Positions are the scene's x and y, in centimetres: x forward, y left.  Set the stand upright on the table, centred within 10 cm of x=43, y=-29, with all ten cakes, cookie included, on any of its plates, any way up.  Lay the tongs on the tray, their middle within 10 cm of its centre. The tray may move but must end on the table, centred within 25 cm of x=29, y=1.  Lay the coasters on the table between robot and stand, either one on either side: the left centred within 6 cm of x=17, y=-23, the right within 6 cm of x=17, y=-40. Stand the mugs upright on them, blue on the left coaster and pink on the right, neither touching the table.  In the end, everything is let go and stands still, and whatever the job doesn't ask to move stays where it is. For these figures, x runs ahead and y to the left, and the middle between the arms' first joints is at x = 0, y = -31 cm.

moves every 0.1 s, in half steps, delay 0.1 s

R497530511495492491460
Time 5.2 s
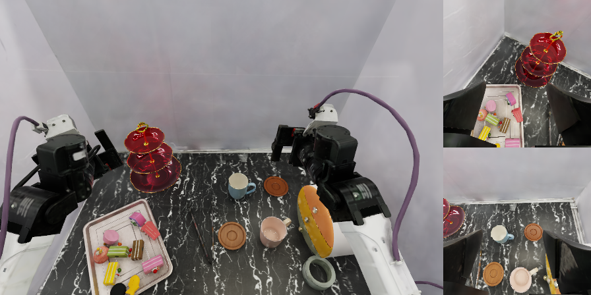C546 R551607363494524597599511503095 L415609349460530587588487545094

R493558523488484483460
R488606542480470471460
R487628559479460460481
R489648566478452455485
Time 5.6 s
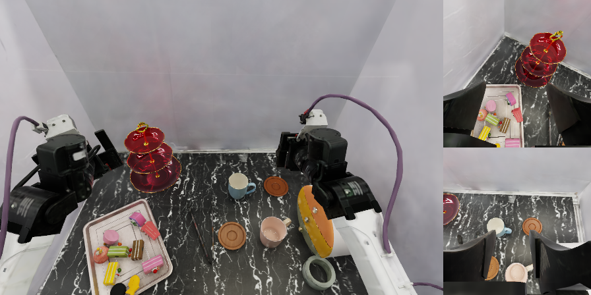C546 R550622366489536593599502511042 L415609349460530587588487545094

R488652569479448452495
R494646563483446453500
R501642558488446455500
R513640555491448457500
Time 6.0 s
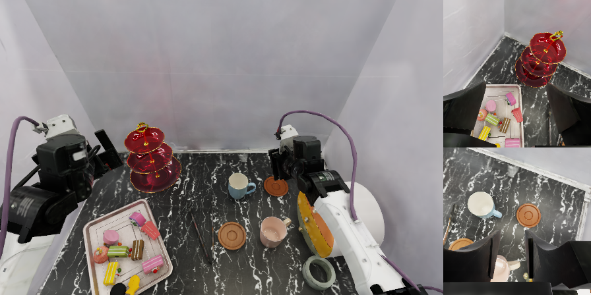C546 R550650374479556580593486534037 L415609349460530587588487545094

R520642552491450459500
R529642552492452461500
R532646549491452463500
R533636546494456466500
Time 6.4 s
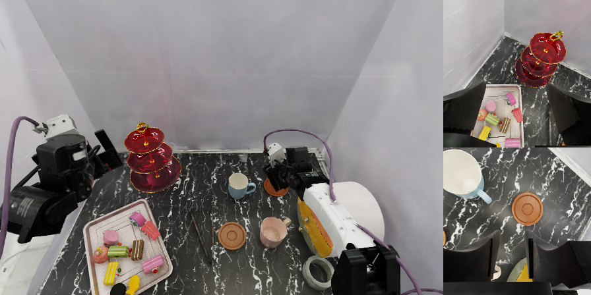C546 R554676379476570567580476555037 L415609349460530587588487545094

R530626543494458468500
R523594535499464475500
R518566532502470480500
R510528524507478489500
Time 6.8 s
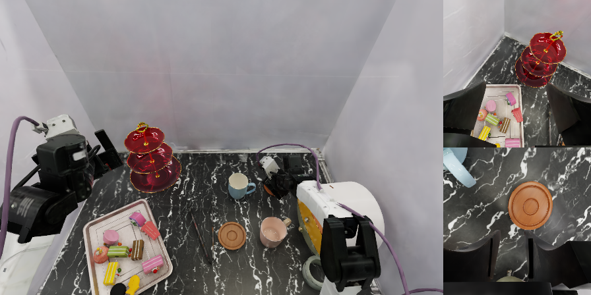C546 R558696382476579557567471569037 L415609349460530587588487545094

R506506519508486493500
R501494516508490498500
R502494512506492500500
R501496510504494501500
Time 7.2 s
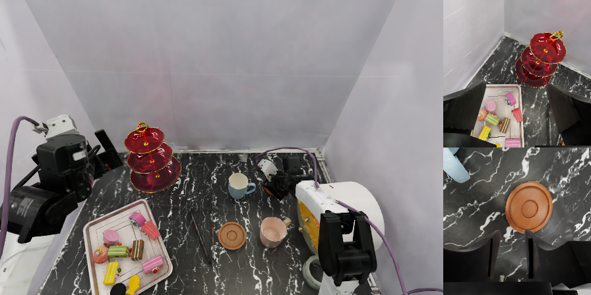C546 R559697384476579557563468571037 L415609349460530587588487545094

R501496510504496501500
R501496510
R500498508
R500498506
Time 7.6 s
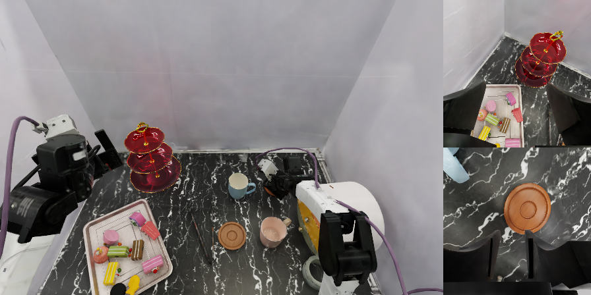C546 R559697384475578557562467572037 L415609349460530587588487545094

R499496504
R499496503
R499494503
R499494503
R499494503
R501496502
R501494502
R501496502
R501496502
hold
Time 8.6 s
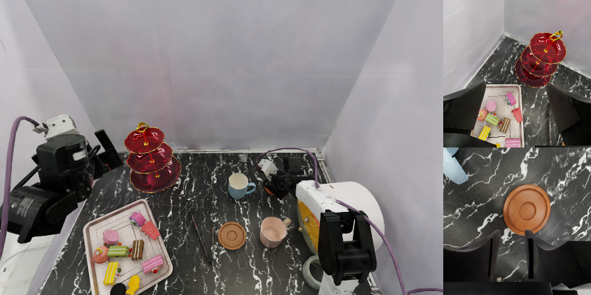C546 R559697385474578558562467572037 L415609349460530587588487545094

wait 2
R488516510
R475536520
R470556524
R471574522
R478566511
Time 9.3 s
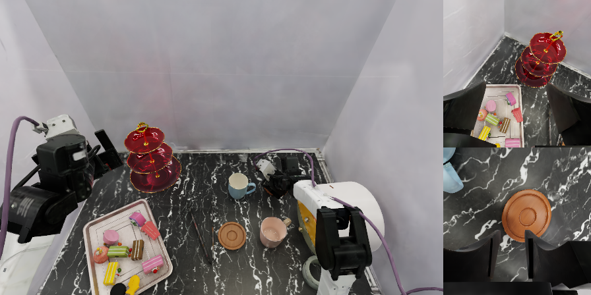C546 R556703388473577557561468572037 L415609349460530587588487545094

R491552505
R499546498
R501546491
R500544487
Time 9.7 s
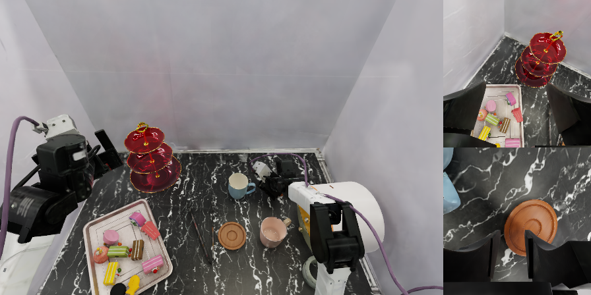C546 R554707391472576560561466572037 L415609349460530587588487545094

R501540483493504498500
R502530485495504497500
R502526485495504497500
R500528481493502498500
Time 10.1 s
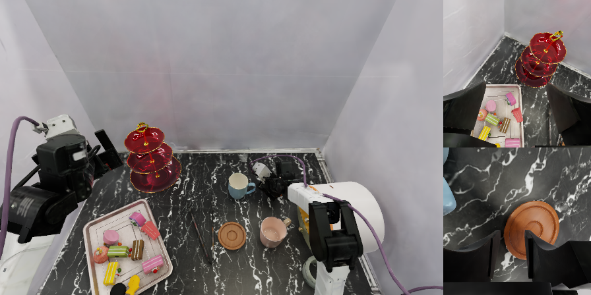C546 R554708391472575560561465571037 L415609349460530587588487545094

R500530481493504498500
R503526482493504498500
R501516489
R501514489
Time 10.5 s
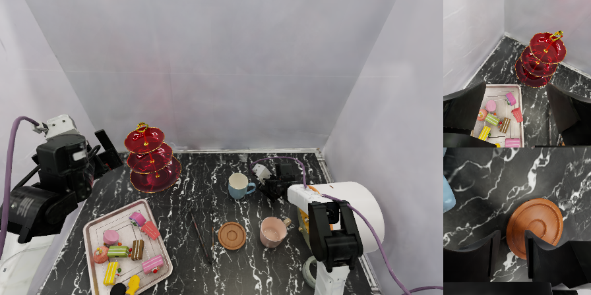C546 R555710390474575560562466571037 L415609349460530587588487545094

R501514489494500500500
R500514487494500500500
R500514487494500500500
R500514487494500500500
R500514487494500500500
R500514487494498500500
R500514487494498500500
R500514487494498500500
R500514487493500498462
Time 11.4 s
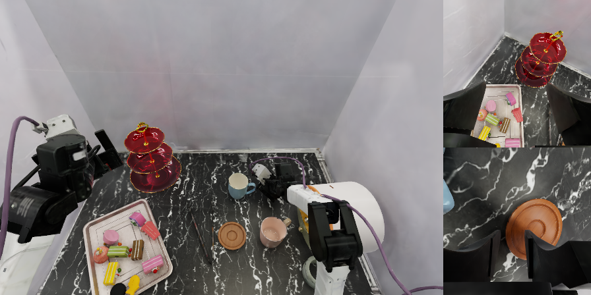C546 R555710390474575561562465570037 L415609349460530587588487545094

R500514487493500498462
R501508491496500499476
R501508491494500500493
R501508491494500500493
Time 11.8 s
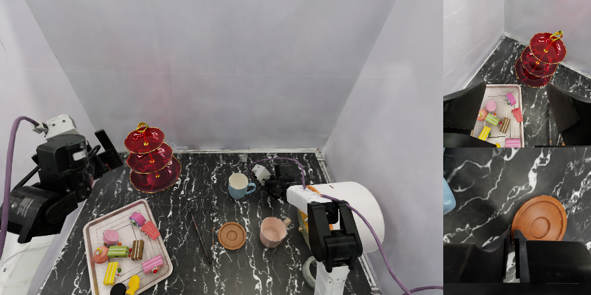C546 R555710390475576560562465570007 L415609349460530587588487545094

R500508492494498500493
R500508492
R500506492
R499486490
R500468485
R498444482
R498422482
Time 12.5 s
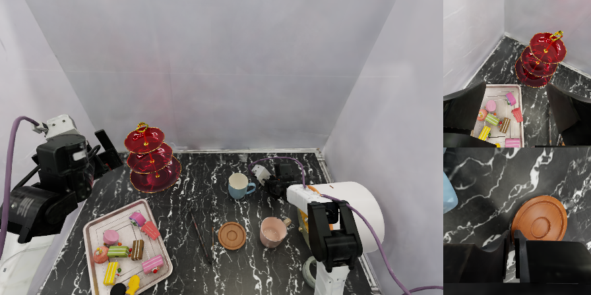C546 R555710388475578557561467572008 L415609349460530587588487545094

R498412486
R498404501509500503493
R495408518518500505493
R493410531525500505493
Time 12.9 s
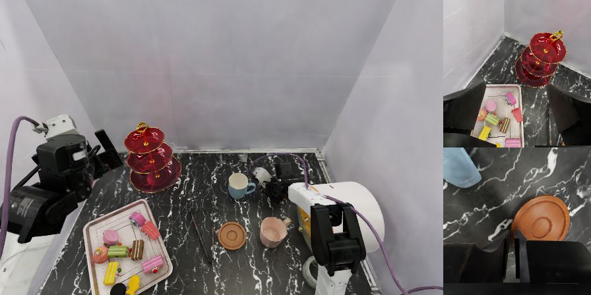C546 R556709381476585548561475575007 L415609349460530587588487545094

R492412540529500506493
R491414545531500505493
R491414547531500505493
R491414547531500505493
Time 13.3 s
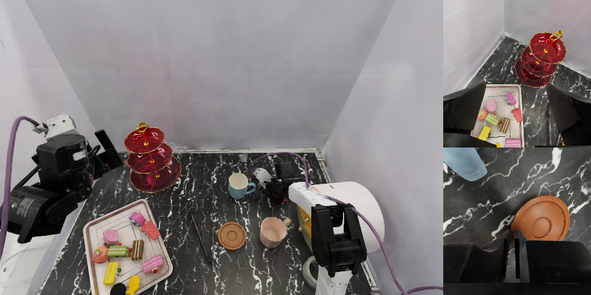C546 R556709380476585547561476575007 L415609349460530587588487545094

R491416547531500505493
R493428544528500504493
R493452538522498504493
R496480526513498502493
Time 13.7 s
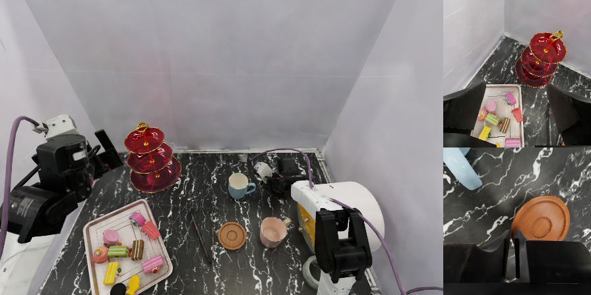C546 R555698384475579556562468572007 L415609349460530587588487545094

R498502513
R499510504
R500512500
R499514498
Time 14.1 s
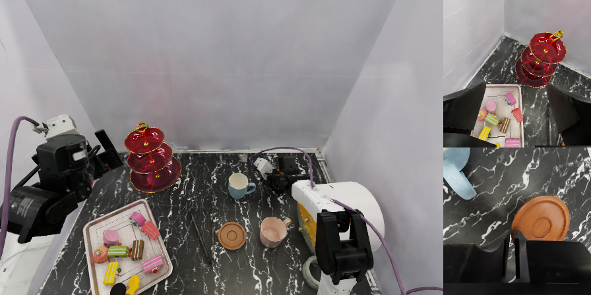C546 R554696386474576559562466571007 L415609349460530587588487545094

R501514497
R501516496
R501516496
R501514496
R501512496
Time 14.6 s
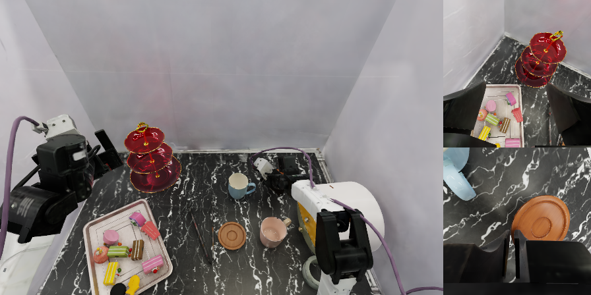C546 R554697386474577559562467571007 L415609349460530587588487545094

R501508496
R501504496
R501504497
R503504497
R501504497
R501502496
R499502496
R501502497
R501504497
R501502497
R499504496
R492502448489504499493
R486500402480506498493
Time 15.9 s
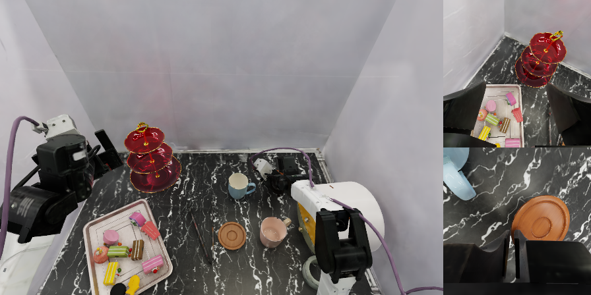C546 R554699385474578557562468572007 L415609349460530587588487545094

R472466362480508496493
R458412352488510495493
R452378360498514494493
R455376363501516496493
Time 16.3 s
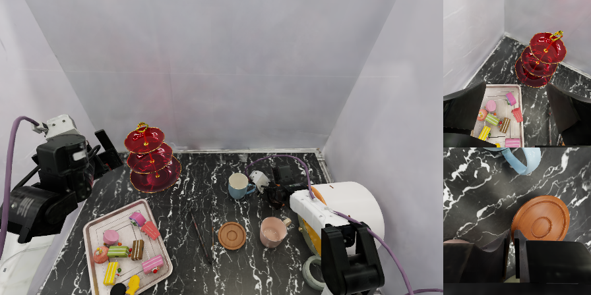C546 R546693365474582551559472576007 L415609349460530587588487545094

R459406360498520494493
R462436357496522493493
R457464356496524495493
R455476361501526496493
